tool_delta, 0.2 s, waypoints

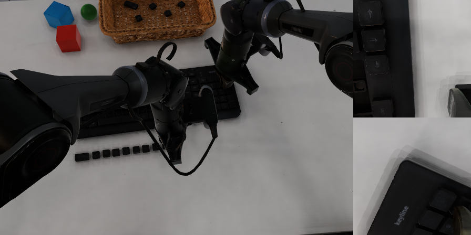R 120 650 409, 1 100 -3, 56 -3 -83, 3. L -6 647 266, 6 100 -3, 15 -3 -99, 13. Camera 684, 0 90 44, 100 0 0

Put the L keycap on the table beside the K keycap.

R501497529501500500501 L501503516501501500487
